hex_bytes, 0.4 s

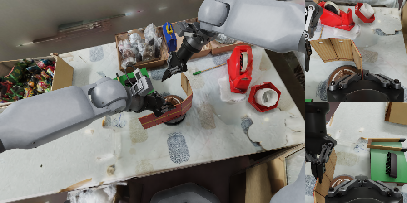R -49 636 397, -60 77 -23, -36 0 93, 0. L -11 675 294, 59 79 19, 31 -1 -95, 4. Camera 851, -13 89 43, 99 14 0

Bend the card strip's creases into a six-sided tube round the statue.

7F47D67E17AB802860FFF7FA8007FC800800800FFF
